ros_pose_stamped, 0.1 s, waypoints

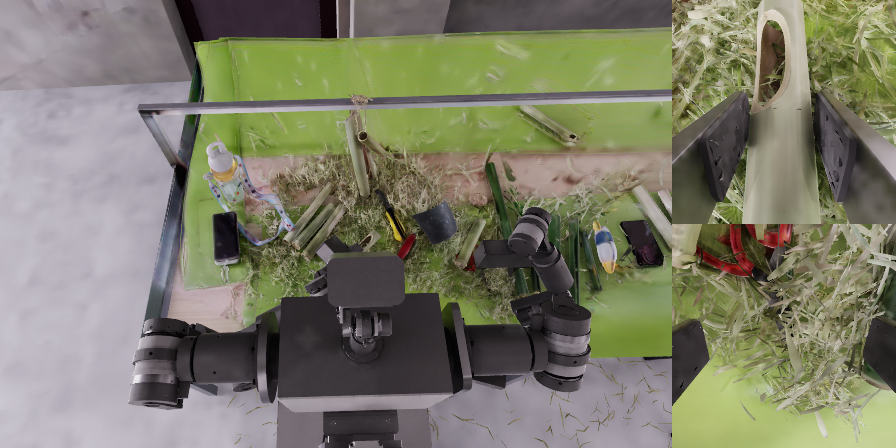R 284 -416 74, -2 1 -100, 0 -100 -1, 86. L 381 -26 29, 60 -40 -69, -71 -66 -24, 34. Camera -166 42 1203, 48 0 -88, -3 -100 -1
right_pose: {position: {x: 0.2836, y: -0.4162, z: 0.0739}, orientation: {x: -1.000, y: 0.000, z: 0.012, w: 0.004}}
right_gripper: {position: 0.0860}
left_pose: {position: {x: 0.3808, y: -0.0255, z: 0.0291}, orientation: {x: 0.823, y: -0.409, z: 0.390, w: 0.049}}
left_gripper: {position: 0.0339}

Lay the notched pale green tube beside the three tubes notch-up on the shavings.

left_pose: {position: {x: 0.3797, y: -0.0250, z: 0.0282}, orientation: {x: 0.827, y: -0.407, z: 0.384, w: 0.052}}
left_gripper: {position: 0.0473}
